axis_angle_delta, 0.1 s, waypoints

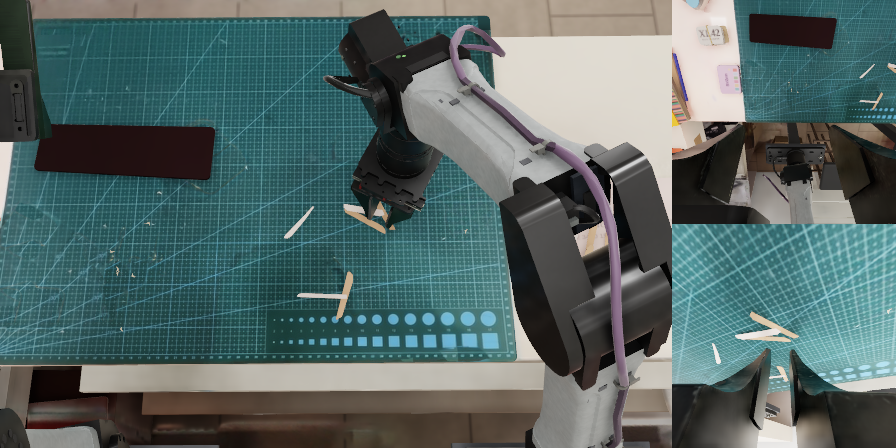R 295 -57 35, 1 1 -100, -48 -88 -1, 19. L 273 275 306, 45 -1 -89, 1 -100 2, 87. Camera -6 -10 850, 33 1 -94, -1 -100 -1

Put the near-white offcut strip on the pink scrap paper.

right position: 0.1 4.5 0.7; rotation: -0.21 0.27 -0.94 3.1; gripper: 2.4
left position: 0.0 0.0 0.0
